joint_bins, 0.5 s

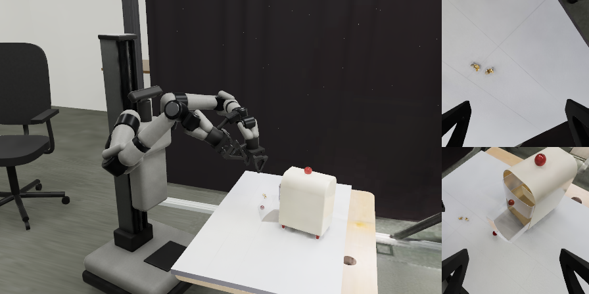R joints -54 45 -4 -111 45 76 -45, 583 -142 299, 51 62 -59, 77 -64 -1, 89. L joints -71 55 -53 -115 -13 18 -95, 494 144 122, 5 8 -100, -86 50 0, 89. Torso joints 240. Base. Camera 1193 -1210 764, -50 79 -34, 84 54 0

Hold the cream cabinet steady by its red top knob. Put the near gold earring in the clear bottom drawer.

128 128 128 128 128 128 128 253 128 128 128 128 128 128 128 253 128 147 134 125
